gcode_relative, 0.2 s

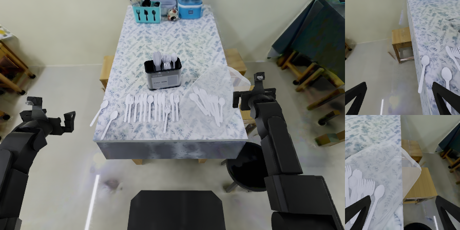R 615 -283 155, 85 -10 -52, -1 -98 17, 99. L 511 452 162, 87 8 -49, 0 -99 -15, 99. Base. Camera 218 25 652, 50 0 -86, 1 -100 0

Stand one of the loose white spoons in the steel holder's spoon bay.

T2 G91 G1 X-5.7 Y8.1 Z-0.9
M100 (base) 5.0 -8.3 0.0
